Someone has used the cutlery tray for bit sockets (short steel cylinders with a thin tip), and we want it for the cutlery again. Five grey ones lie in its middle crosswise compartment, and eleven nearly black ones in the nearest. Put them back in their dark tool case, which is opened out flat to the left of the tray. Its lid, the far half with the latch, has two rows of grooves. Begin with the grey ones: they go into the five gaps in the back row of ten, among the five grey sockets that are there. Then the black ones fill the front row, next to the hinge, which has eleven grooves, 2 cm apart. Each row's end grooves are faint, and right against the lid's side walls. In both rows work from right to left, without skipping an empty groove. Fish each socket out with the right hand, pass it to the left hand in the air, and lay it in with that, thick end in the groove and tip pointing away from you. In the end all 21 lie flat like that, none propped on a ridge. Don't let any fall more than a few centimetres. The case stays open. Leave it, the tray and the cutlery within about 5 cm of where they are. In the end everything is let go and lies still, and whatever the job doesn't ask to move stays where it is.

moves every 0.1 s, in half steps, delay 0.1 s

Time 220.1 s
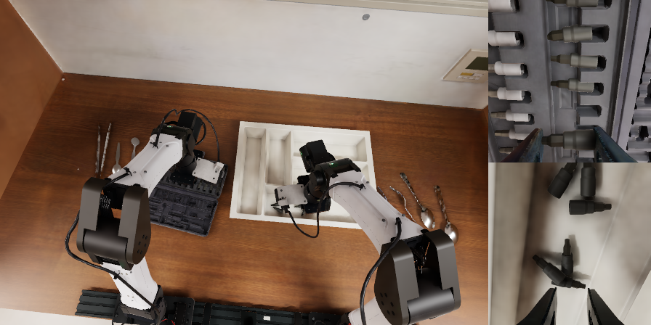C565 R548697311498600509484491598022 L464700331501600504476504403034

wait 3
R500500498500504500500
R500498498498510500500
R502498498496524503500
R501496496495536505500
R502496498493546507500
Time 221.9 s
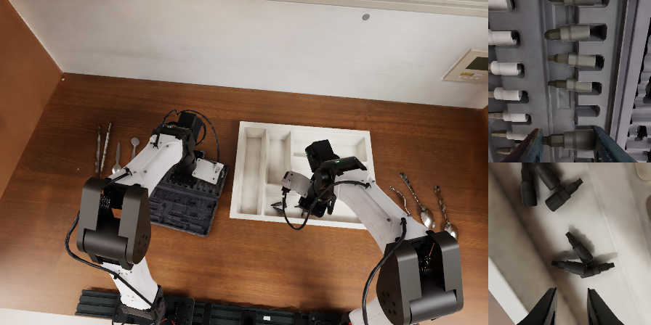C565 R549697308494600502550501587022 L464700331500600504476504403034

R500490512492562513500
R500490512492562515500
R498490512490562515500
R499488510490562515500
R497488510492562513500
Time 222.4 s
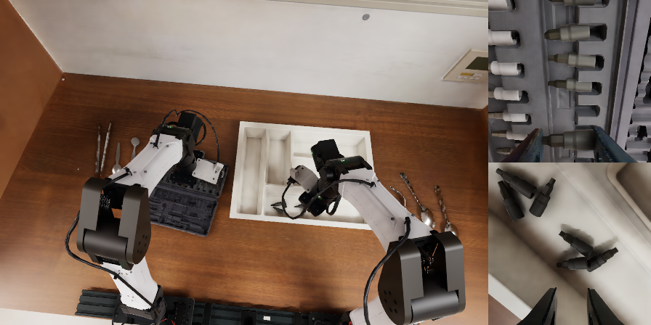C565 R550696308490599499576508564022 L464700331500600504476504403034

R500488512492562513500
R499486510492562513500
R501486510492562515500
R501486508492562515500
R501486504492562515500
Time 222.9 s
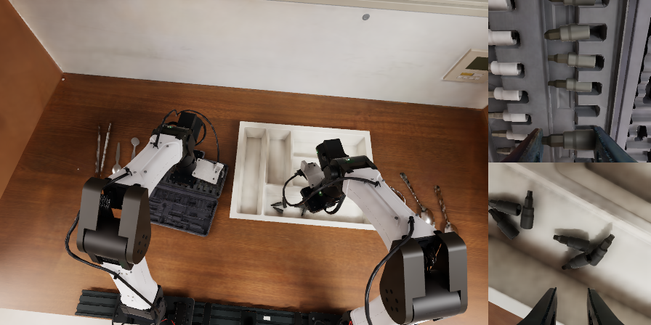C565 R550696308485599499593515534022 L464700331500600504476504403034

R500488502490562514500
R502492498490562514500
R502496498488562514500
R504496497488562514500
R504496501490560514500
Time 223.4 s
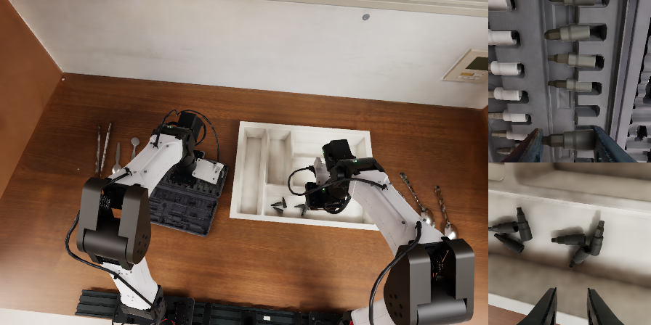C565 R550694307480598501598520500022 L464700331500600504476504403034

R504498499490560514500
R504498499490560514500
R502500500490562514500
R502500500490562514500
R502500498488560514500
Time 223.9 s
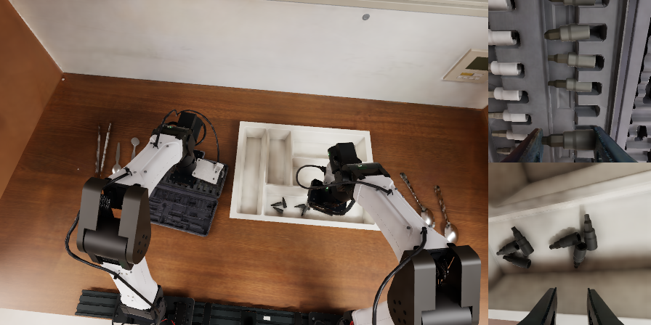C565 R551694307476597504591524466022 L464700331500600504476504403034

R502502500488558514500
R502504502490550514500
R502504500491544511500
R500508500493530509500
R498510500495520507500
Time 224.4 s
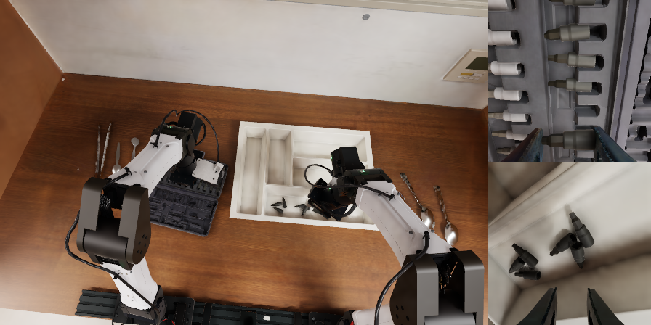C565 R551695307473596507576526441022 L464700331500600504476504403034

R498512502497512506500
R498510500497508505500
R500506500497506505500
R500504500497506505500
R500504500497506505500
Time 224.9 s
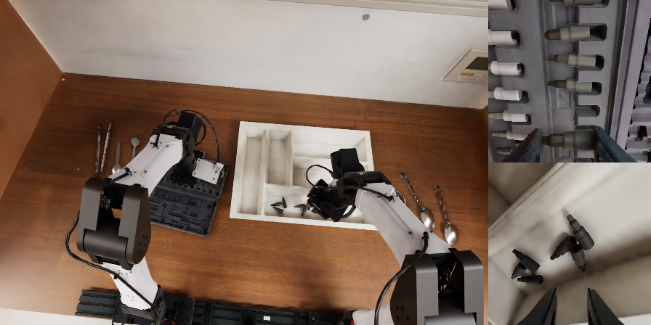C565 R551696307472596509573527437022 L464700331500600504476504403034

R500504500497506505500
R500504500497504505500
R500504500
R500504500
R502506500
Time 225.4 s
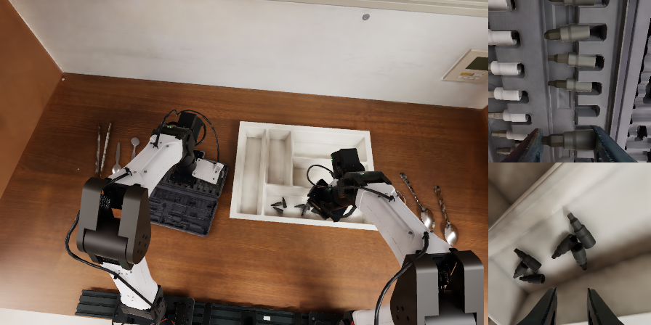C565 R551696307471595509572528436022 L464700331500600504476504403034

R502506500
R502506500
R500506500
hold
hold
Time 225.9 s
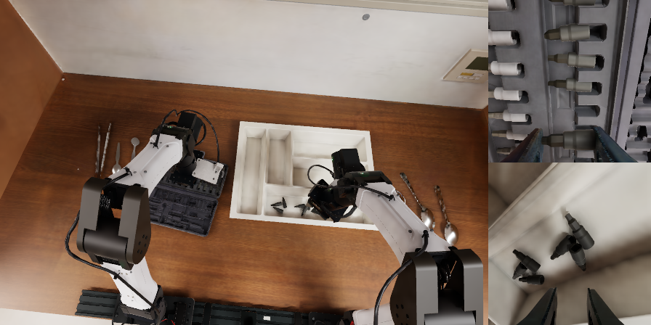C565 R551697307470595508571527435022 L464700331500600504476504403034

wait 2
R500502502502496498500 L498504500
R500504502501492496500 L498508500
R500512500503482494500 L498514500498502500500
R500518500505470489500 L497520496
R500522500508462487500 L495526497494502501500
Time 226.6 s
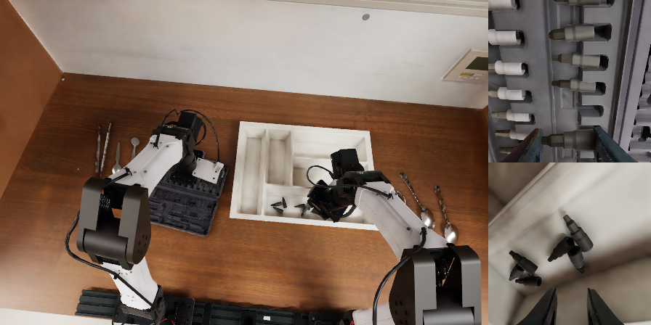C565 R551698307471595507573527437022 L464700331500600505476505403034

R498524500508456485500 L495528495492502501500
R498522498508456485500 L495528493492502501500
R495522497506460485500 L495524495494502501500
R496520499503472490500 L495520497
R495522497499480492500 L495520495494500501500
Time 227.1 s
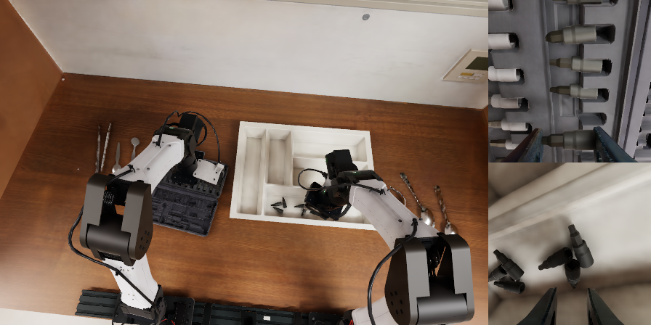C565 R551703307474597504586525455022 L464703331500600503475503403034

R495522497499488492500 L495518495494500501500
R494518501499490494500 L495518495
R492518499499492494500 L495516495
R494514497499494494500 L495514495
R494510499499494496500 L495516495
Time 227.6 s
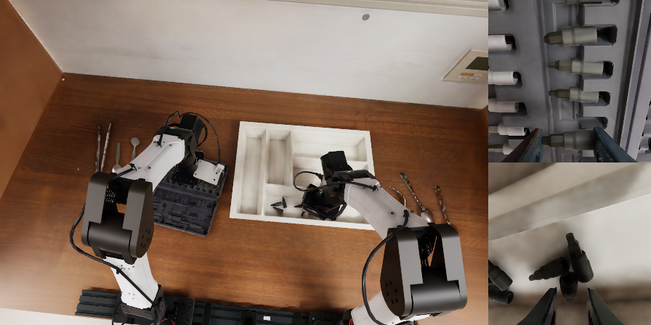C565 R550707307476597501588523458022 L464704331500600503475502403034

R495510497499494496500 L495516495
R495510497497494496500 L495518495
R495508497499494496500 L495516495
R495504497499494496500 L497508496
R496502499499494496500 L498504498
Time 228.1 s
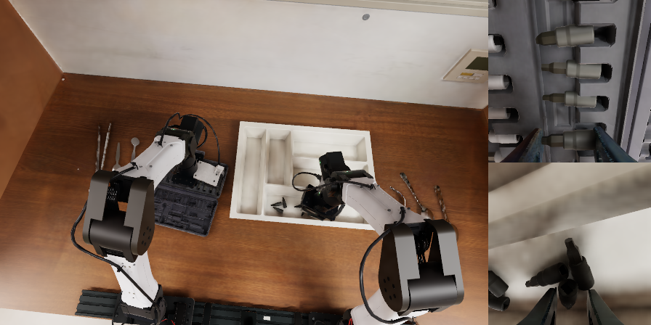C565 R550708307476597500588522458022 L464706331500600501475501403034

R496502499501494496500
R496502499501494496500
hold
hold
hold
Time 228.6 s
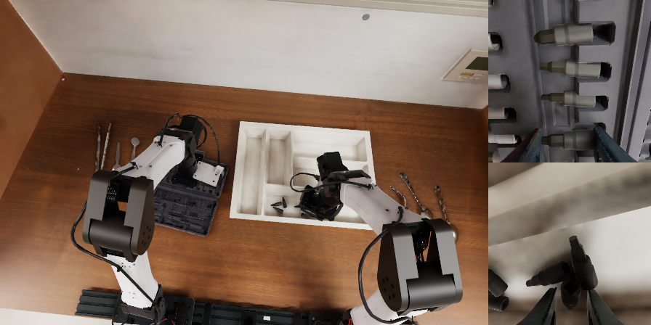C565 R549708307477597500589521460022 L463706331500600501475501403034

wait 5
R500498498498502500500
R497498496
R497498496
R497498496
R499498496
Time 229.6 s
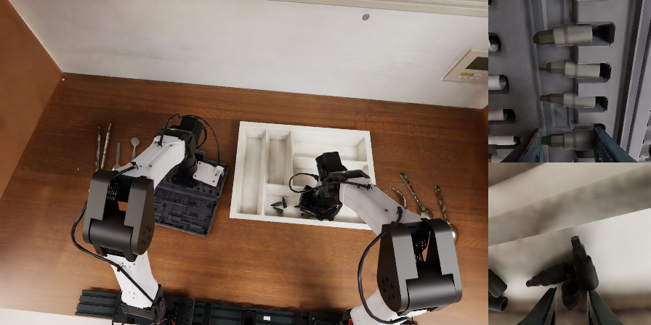C565 R549709307478597500590520461022 L463706331500600501475501403034

R501498496
hold
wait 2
R500498500500500500495 L500500500498500500514
R500498500500500500495
R500498500500500500491 L500498502498500500496
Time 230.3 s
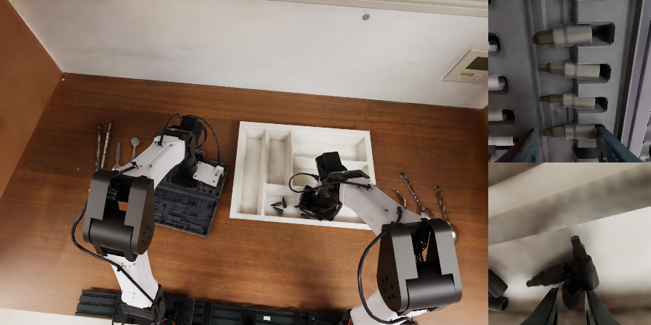C565 R549709307478597500590520460018 L463706330500600500475500403042

R500498500500500500492 L502496502500500500490
R500498500500500500494 L503496504502500500495
R500498500500500500495 L501496504
R500498500500500500495 L501496504
R500498500500500500495 L503496504
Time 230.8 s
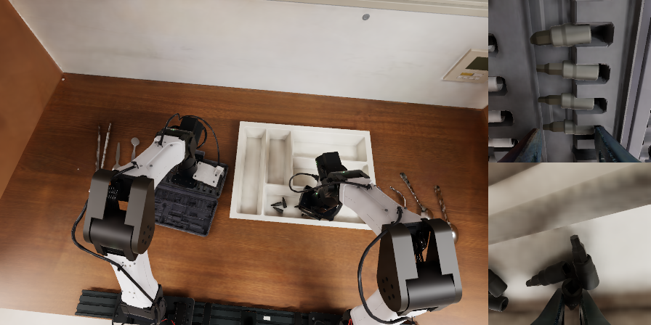C565 R549709307478597500589520460011 L463707330500600500475500403036

R500498500500500500505 L501496504
L501496504
L501496504
L501496504
L501496504
L501496504
L501496504
L501498504
L500498502
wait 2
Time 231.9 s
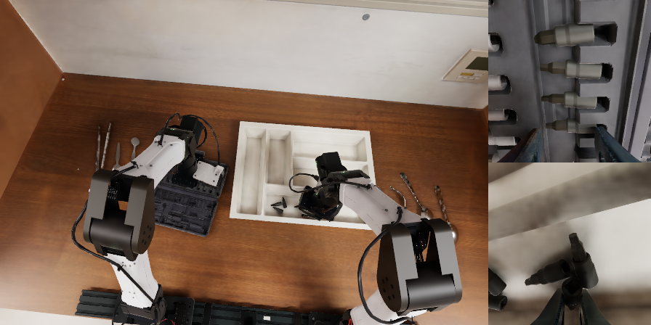C565 R549708306478597499589520460011 L463706331500600501475501403036

hold
R499488508506500501500 L500494502
R500476512510500501500 L501488504504500499500
R498448514516500502500 L503474506508500499500
R500426512523500503500 L501462506510500499500
R499440510518500502500 L501462506510500499500
R495448511511502505500 L513448504515498494500
R493454505501506506500 L522438501519496491500
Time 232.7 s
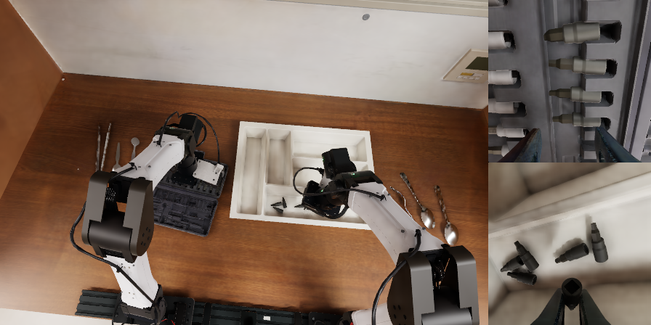C565 R549697308476597510589526463011 L464704332500600503475503403036

R486456516489516512500 L535440493524492487532
R480456531484524518500 L542450484526488482532
R473468536477528523500 L551468471521488479516
R470488528467530525500 L550476467519486477500
R469494524463532527500 L550478467519486477500
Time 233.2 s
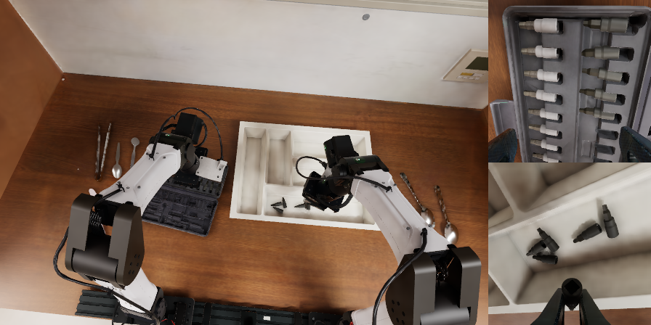C565 R546689309472596502584526451011 L469694333509597521481523404068

R470492528465536527500 L550478467519486477500
R472490532465536527500 L550478465519486477500
R472492530463536527500 L548480465519486477500
R470494530464536529500 L548482465519484477500
R470494530464536529500 L546484467519484477500
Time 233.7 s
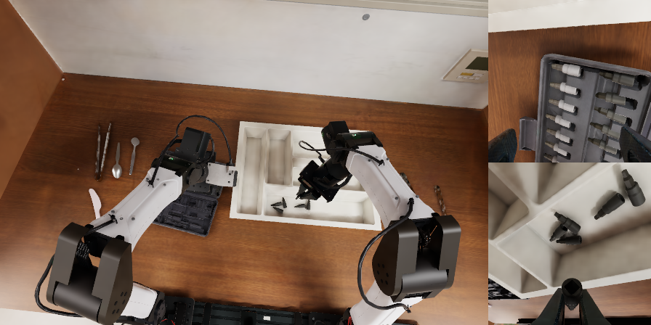C565 R541686312458590485569521431011 L479689331520590540492542409068

R470492530464536529500 L544486466519484477500
R470492530463538527500 L540488466519482479500
R470492530461538527500 L536488469519482479500
R470494530461538527500 L534488471518480481500
R470494532462538529500 L532490471518480481500
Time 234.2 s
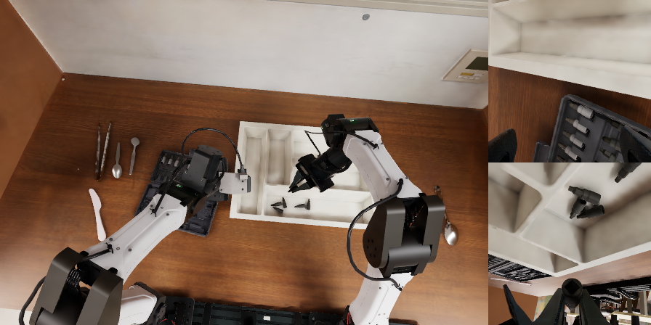C565 R535683316443578476551510414011 L491685328531577556505557418068

R470494530460538530500 L531490474520480481500
R470494530460538530500 L529492474520480481500
R470494532460538530500 L527492476520478481500
R470492532458538530500 L527492476520478481500
R470492532458538530500 L523492479520478481500
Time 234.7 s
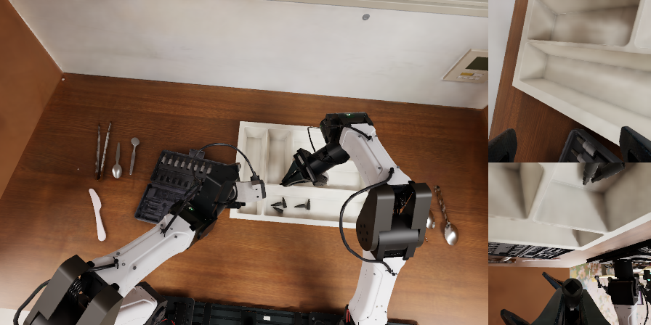C565 R530681319427563472532495405011 L501681325537561570520568430068

R470494532457538528500 L522494481520478481500
R472492532455538528500 L522498481520478483500
R472492532455538528500 L518510481516478486500
R470492532456538530500 L514522482513478490500
R470496532456538530500 L508522487511478492500
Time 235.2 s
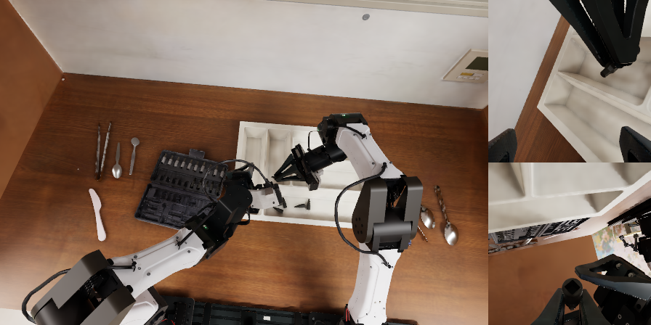C565 R524678323415546475514476404011 L512675323540541582537575445068

R471500524453536529500 L504520487509480493500
R482506513457526522500 L492522489506484497500
R485502506462520519500 L493522491502488500500
R485502508470516518500 L495522491500490502500
R483506506474516516500 L501518492500492500500
